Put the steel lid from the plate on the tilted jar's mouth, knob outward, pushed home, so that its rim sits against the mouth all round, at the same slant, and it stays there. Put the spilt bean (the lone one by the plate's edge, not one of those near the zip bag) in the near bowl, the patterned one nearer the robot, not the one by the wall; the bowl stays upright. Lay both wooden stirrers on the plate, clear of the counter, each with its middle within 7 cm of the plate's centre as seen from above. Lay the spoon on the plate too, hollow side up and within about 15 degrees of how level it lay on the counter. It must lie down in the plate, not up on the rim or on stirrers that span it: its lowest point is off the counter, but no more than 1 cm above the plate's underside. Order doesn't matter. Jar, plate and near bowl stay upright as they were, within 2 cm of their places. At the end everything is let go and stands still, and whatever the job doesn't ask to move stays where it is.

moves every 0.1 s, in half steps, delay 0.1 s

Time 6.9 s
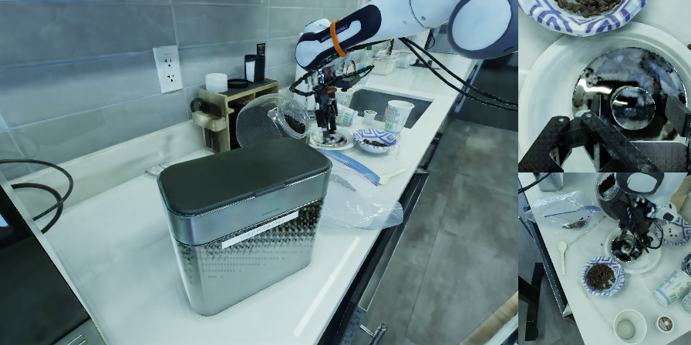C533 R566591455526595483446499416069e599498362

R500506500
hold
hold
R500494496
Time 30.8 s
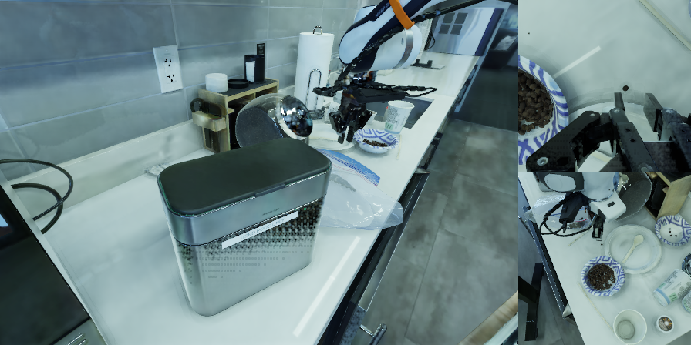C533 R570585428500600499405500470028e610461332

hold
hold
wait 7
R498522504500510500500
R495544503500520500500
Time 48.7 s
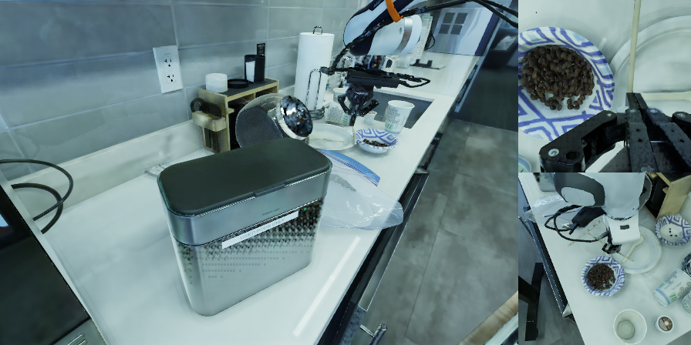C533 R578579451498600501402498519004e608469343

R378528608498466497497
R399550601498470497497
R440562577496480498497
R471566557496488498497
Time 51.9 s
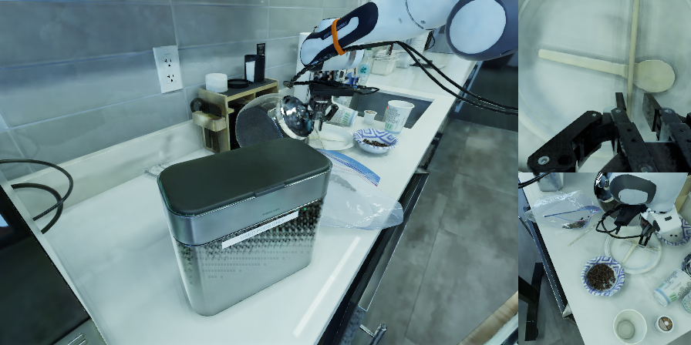C533 R556593468500600500400500499026e597496360

hold
R502470496500498500500
R503438494
R526426457500472500500
R550420420500448500500
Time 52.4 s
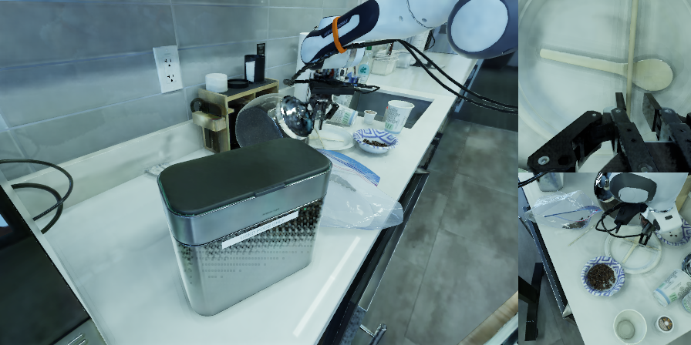C533 R556590468499600500400499498026e598493358

R578442376499422498500
R592462344501408497500
R586480315501402497500
R577492295502398499500
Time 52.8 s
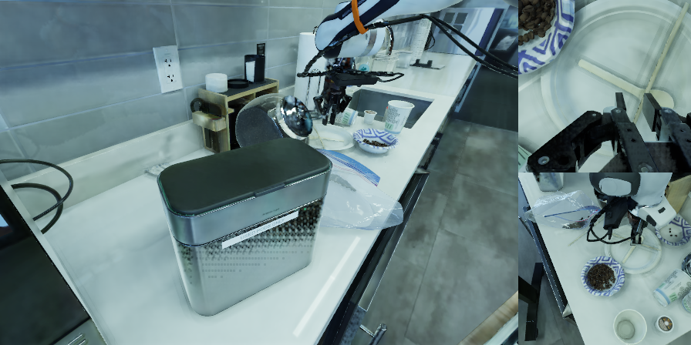C533 R565583457500600499406500465026e603478350

R558496283503402501500
R547498280504404502500
R534496288504412502500
R526496299505418501500
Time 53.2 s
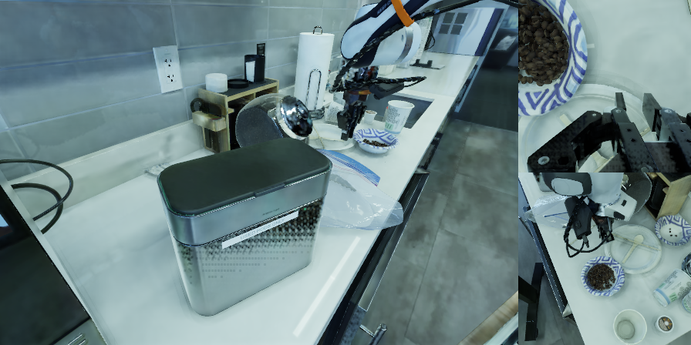C533 R574584429501600497432499427026e613462335

R519494334506432503500
R514492365506444503500
R511490415506462503500
R507488457508476502500
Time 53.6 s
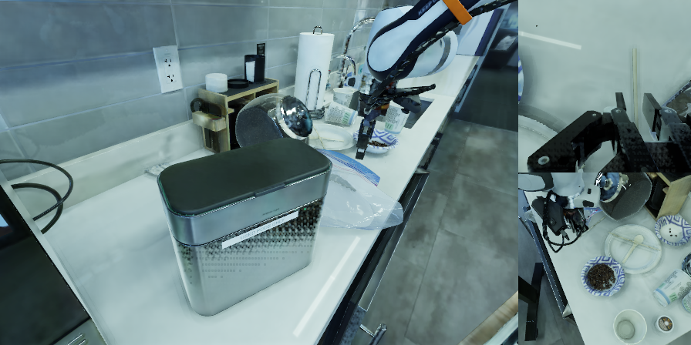C533 R576586405501600496456497410026e622453322

R504486486508484502500
R502488499508488502500
R499490503507490500500
R500490504507490500500
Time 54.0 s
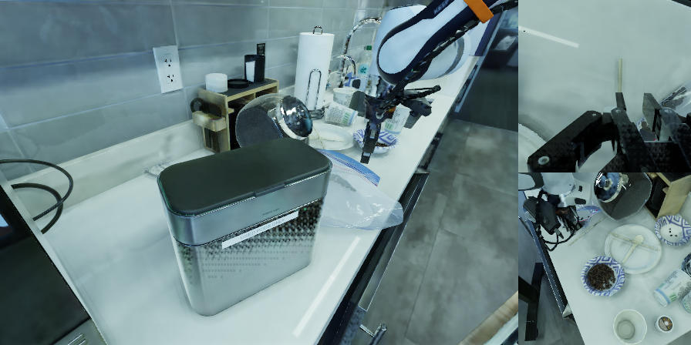C533 R577585401501600497461497408026e625452319

R499490503505492501500
R498492501503494501500
R499494498
hold
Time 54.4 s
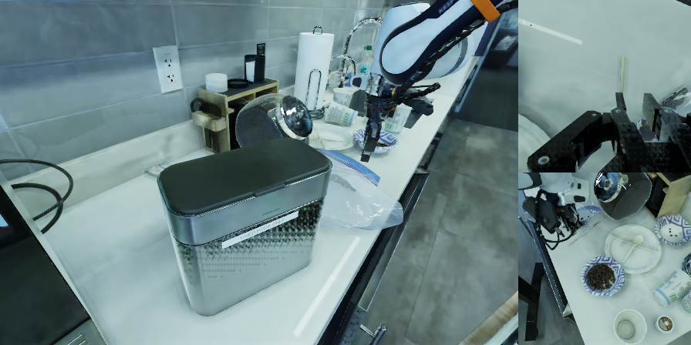C533 R576584401500600499464500407026e626451318

hold
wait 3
R503526505
R504550507500502500500
R504568507
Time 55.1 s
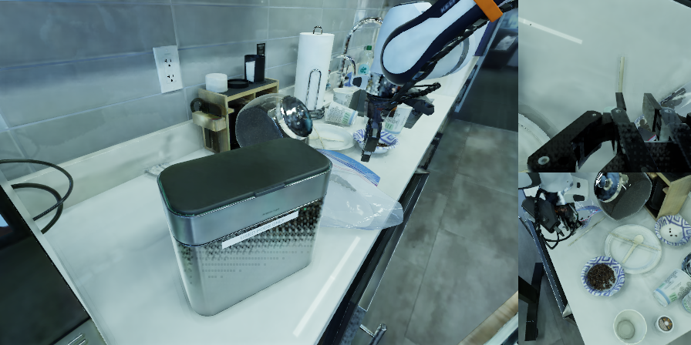C533 R577584401500600500465500406026e626452318

R502580508
R498572508
R496560509
R493544509
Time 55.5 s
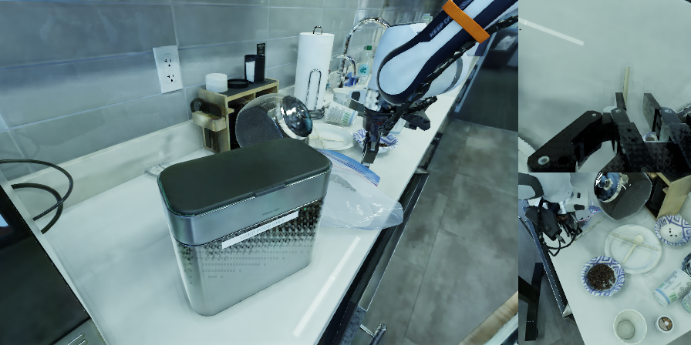C533 R578593401501600501465501406026e622453321

R492532507
R491522508
R491518508
R491516508
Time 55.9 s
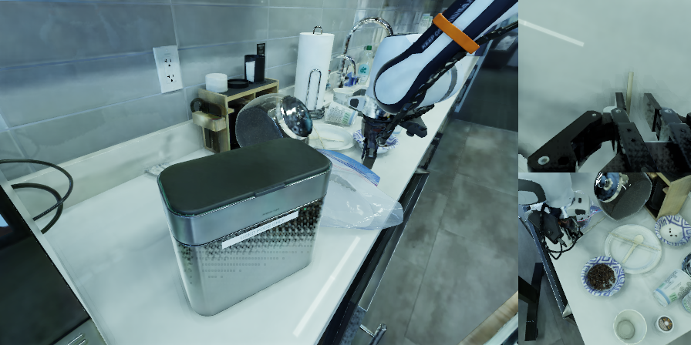C533 R578597401502600500465501406026e620454324

R491516508
R491518505
R491518505
R491520505
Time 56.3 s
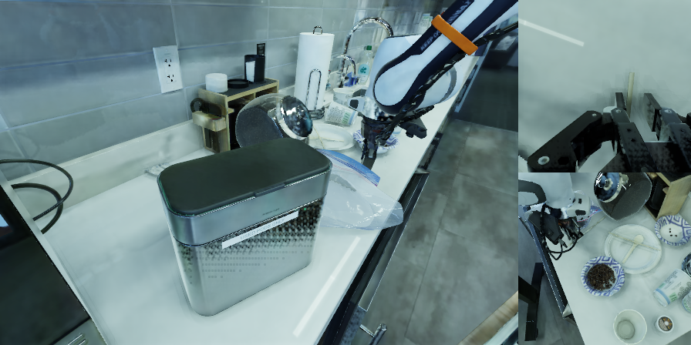C533 R578598401501600501465501406026e620455324

R491520505
R491518505
R491514505
R490512506
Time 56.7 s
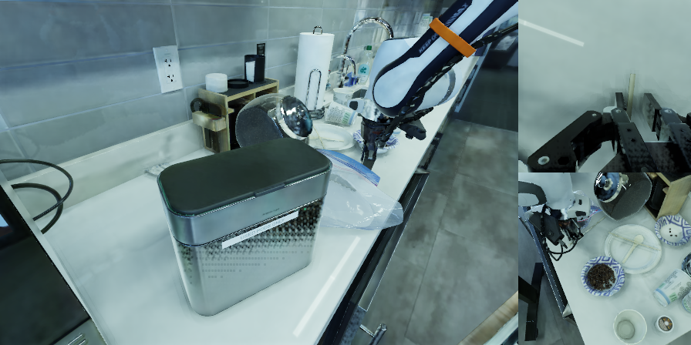C533 R578599401501600501465501406026e619455325

R490512506
R492510507
R494510506
R497510506
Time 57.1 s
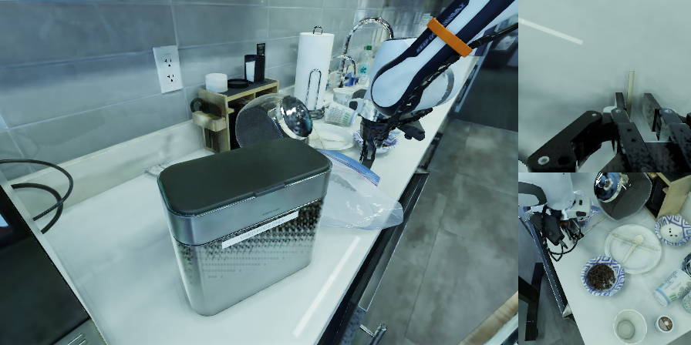C533 R577599401500600500465500406026e619455325

R499510505
R500510504
R502510503
R503510501
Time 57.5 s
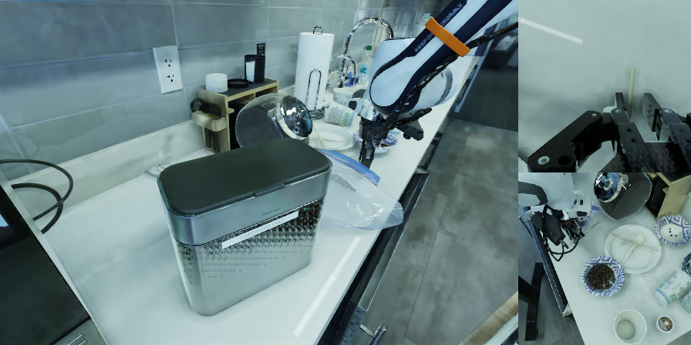C533 R577599402500600500464500407026e619455325

R503510501
R503510501
R503510501
R503510501
R504510500
R503510498499500498475
R503510498499500498475
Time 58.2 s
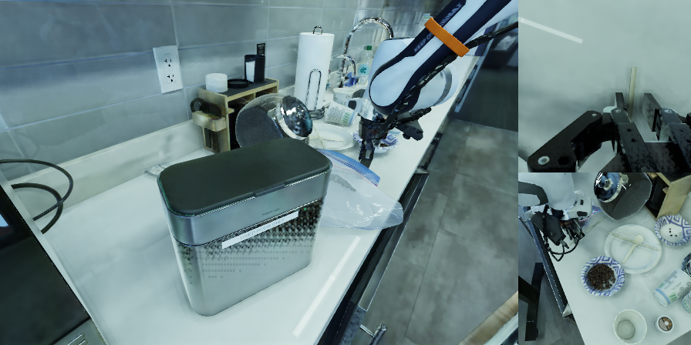C533 R576599402500600500464500407025e618455325

R504510500499500498477
R506504499499500498486
R509504499
R508504498
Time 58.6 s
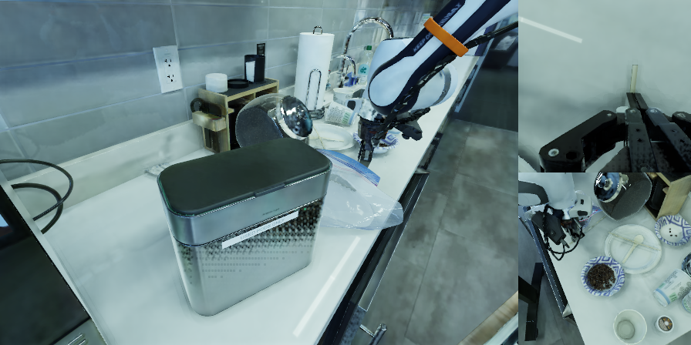C533 R576599402499600500465500406004e618456326

R508504498
R508504498
R508504498
R508504498
R508504498
R508504498
R520490514499504498497
R531474528499508498497
R536444542499518498497
R535416549499524498497
R523396559499542498497
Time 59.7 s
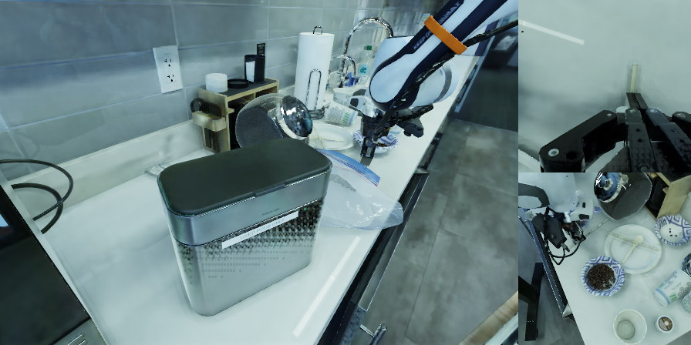C533 R579597406500600500460500408004e619456326

R512384565499556498497
R503402572499572498497
R498428580499584498497
R489454585499590498497
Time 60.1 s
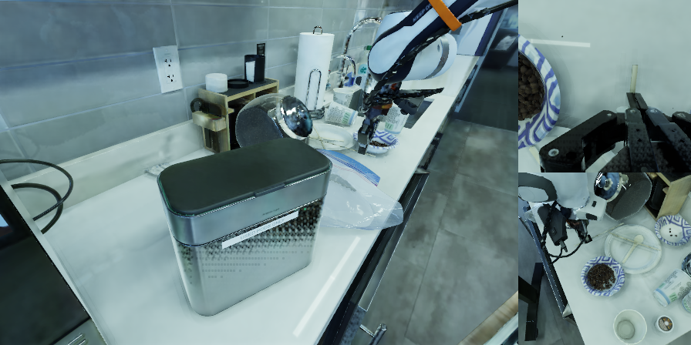C533 R580586417499600500437499423004e620456327

R481474590498594497497
R467488594498596497497
R455492598496596498497
R452504588496586498497
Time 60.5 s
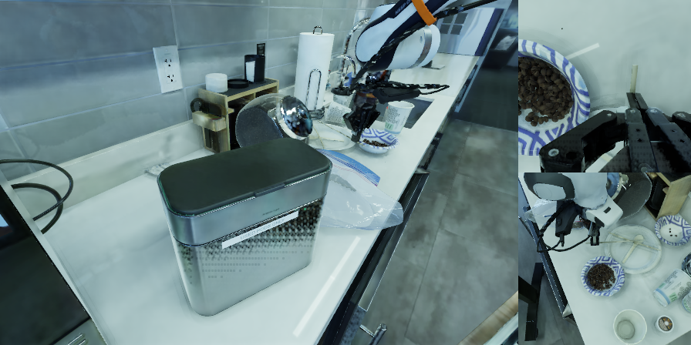C533 R577584430499600501409499459004e616460333

R451514579498576497497
R465524555498554497497
R478528534498534497497
R489516516498518497497
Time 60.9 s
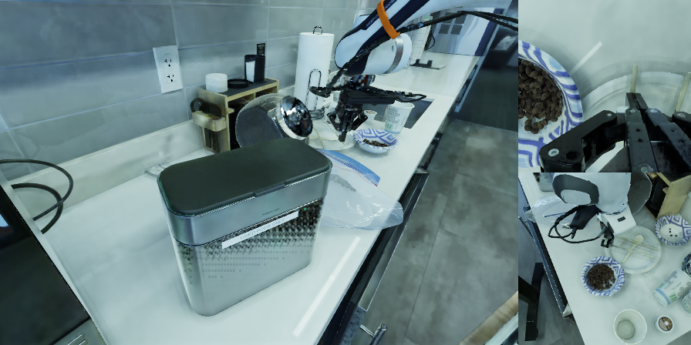C533 R571591440499600500400499492004e608468341

R494502510501512497497
R500500500500500500497
R500500500
hold
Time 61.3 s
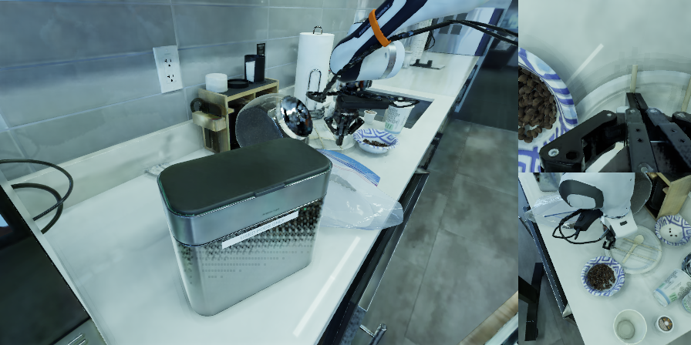C533 R570594441499600499400499495004e606470344

hold
R500498500500500500540
R500498500500500500540
R505474504500500500540
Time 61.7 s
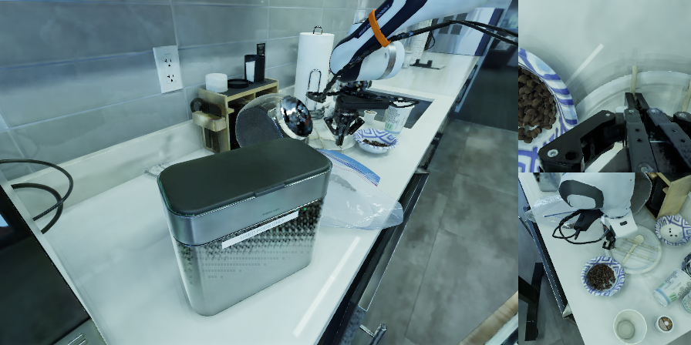C533 R571594441500600498400499495010e606470344

R506444510501500502540
R508402521501500502540
R512374525500500500540
R511350535500500500540
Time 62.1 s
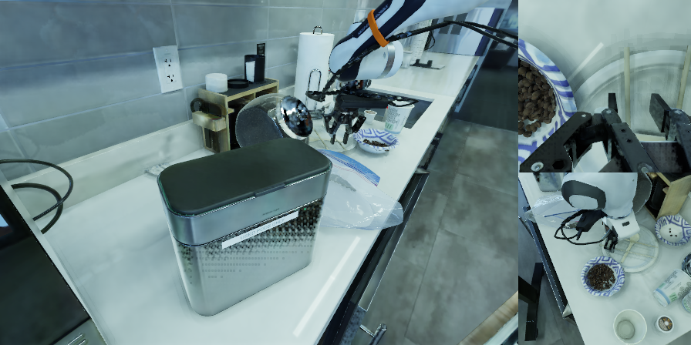C533 R570592444499600499400499495044e607471344

R511338542499500498540
R506342554499500498532
R502352563500500496523
R503376561499500494515
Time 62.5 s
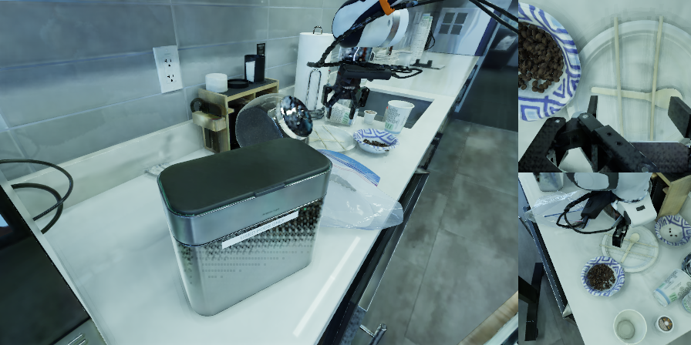C533 R569573451496600499400496495078e609469344

R501400557500500493506
R505436541499500491500
R507460524499500491500
R509474511499500494500
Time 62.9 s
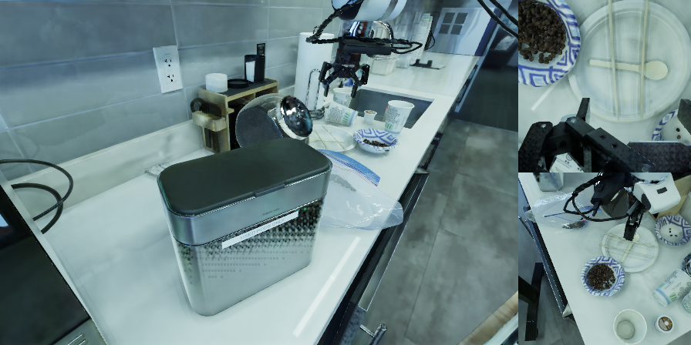C533 R568561458496600499400496495089e609471347

R512476505499500494500
R513472502
R513468499
R511470498
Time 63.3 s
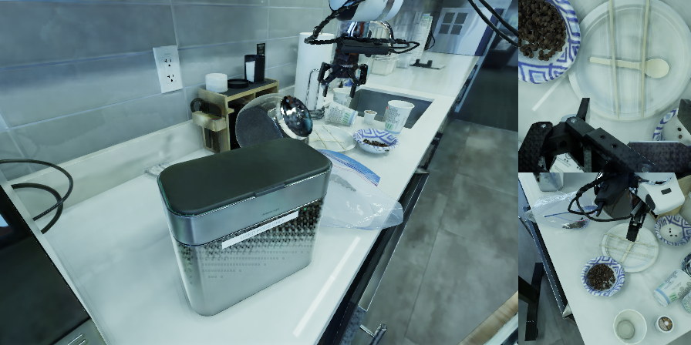C533 R568561459497600498400497495089e608473348

R511478498
R509488495
R506496494
R502498492
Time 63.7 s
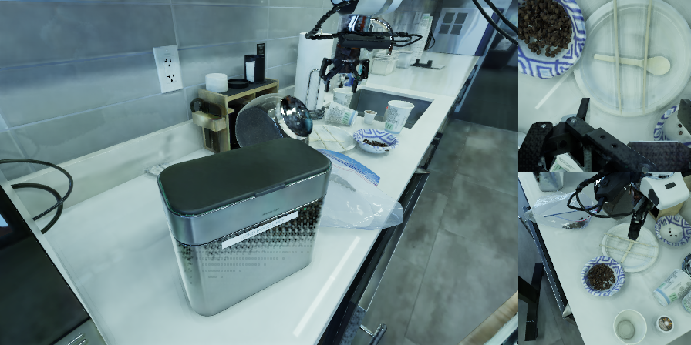C533 R569558460499600498400499494089e608473349

R500498493
R500498493
R500500493
R499500494
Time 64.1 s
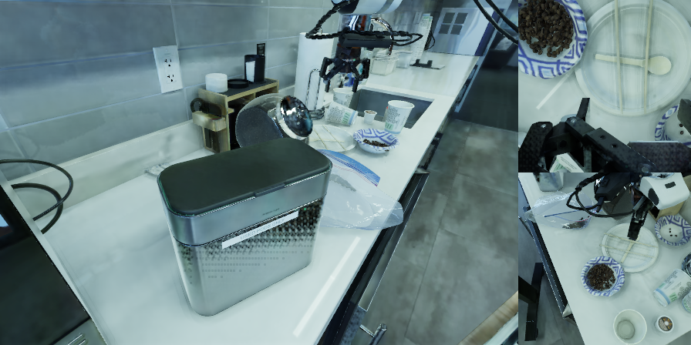C533 R569558460499600498400499495089e609473348

R499502494
R497502495
R498502497
hold
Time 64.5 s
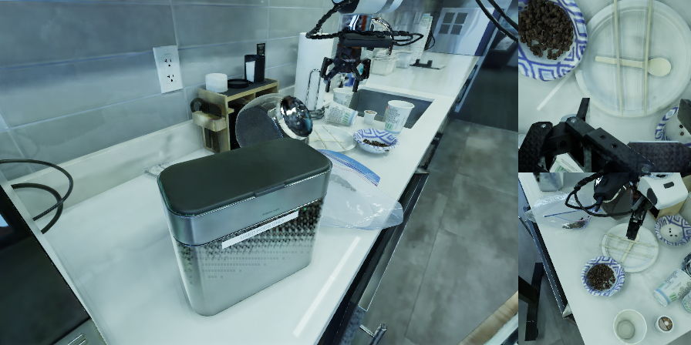C533 R569558459499600498400499495089e609473348

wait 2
R500500504
R500500504
R500500504
R500500504
hold
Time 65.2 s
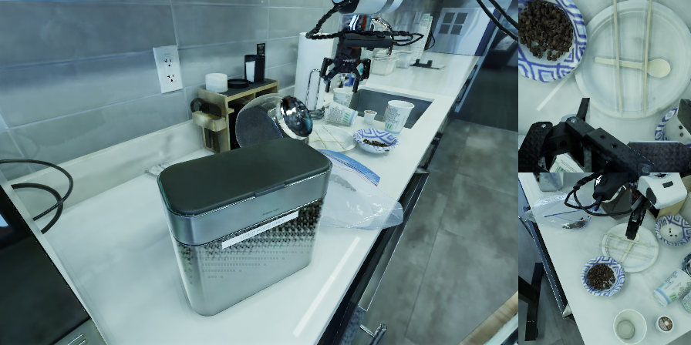C533 R569558459499600498400499495089e609472348

hold
hold
hold
hold
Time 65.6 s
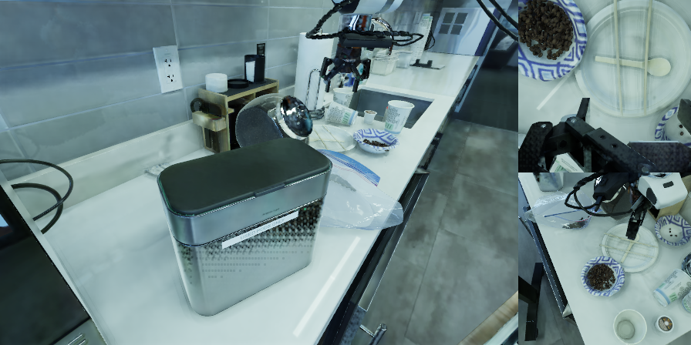C533 R569558459499600498400499495089e609472348

hold
hold
hold
hold
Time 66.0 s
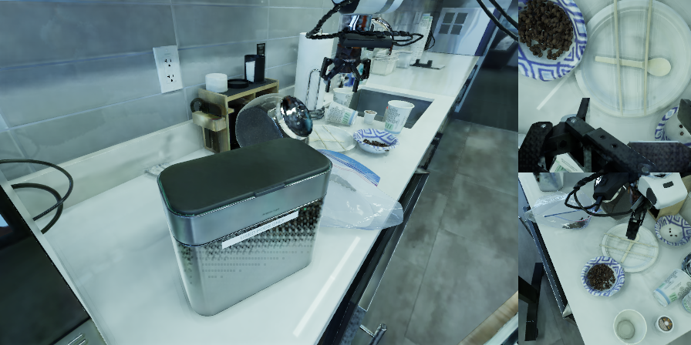C533 R569558459499600498400499495089e609472348

hold
hold
hold
hold
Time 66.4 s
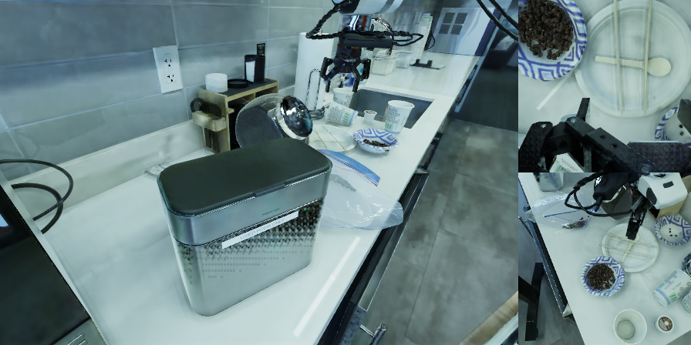C533 R569558459499600498400499495089e609472348

done
